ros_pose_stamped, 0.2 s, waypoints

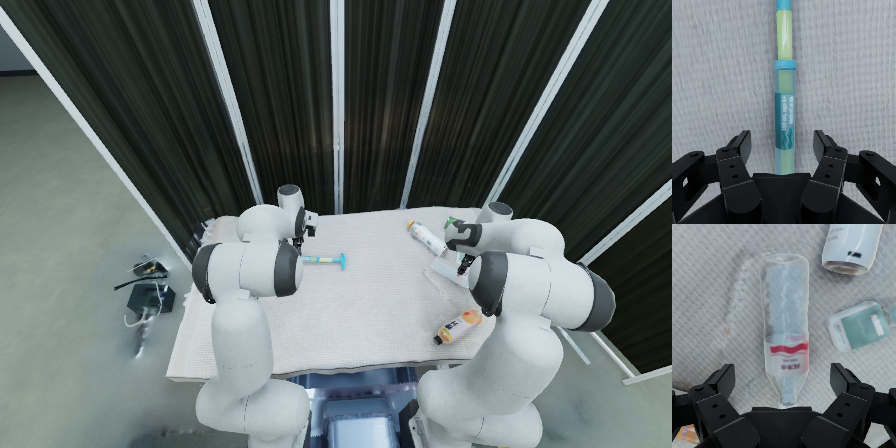R 506 -429 120, 0 1 -100, 77 -64 0, 85. L 605 228 107, 0 0 -100, -100 5 0, 58. Camera -109 43 1116, 64 3 -77, 2 -100 -2
right_pose: {position: {x: 0.5061, y: -0.4291, z: 0.1203}, orientation: {x: -0.906, y: -0.424, z: -0.001, w: 0.003}}
right_gripper: {position: 0.0850}
left_pose: {position: {x: 0.6050, y: 0.2277, z: 0.1072}, orientation: {x: 0.688, y: -0.726, z: 0.000, w: 0.001}}
left_gripper: {position: 0.0579}

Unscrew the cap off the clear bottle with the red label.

right_pose: {position: {x: 0.5044, y: -0.4358, z: 0.1204}, orientation: {x: -0.902, y: -0.431, z: 0.000, w: 0.002}}
left_gripper: {position: 0.0581}
